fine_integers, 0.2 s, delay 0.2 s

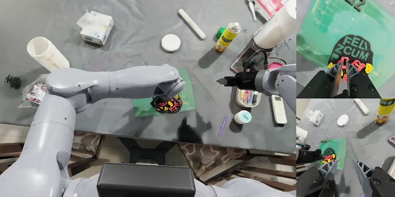R 391 -286 161, 31 49 -82, 29 -87 -41, 37. L 329 -62 26, -1 0 -100, 70 -72 0, 9. Camera 103 0 825, 28 2 -96, 5 -100 0
39053,-28636,16100,-25977,-2845,-5211,3726,32902,-6157,2553,-29085,-11806,73,874

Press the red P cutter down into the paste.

39046,-28635,16093,-25965,-2850,-5212,3706,32731,-5987,2244,-28961,-11888,129,752
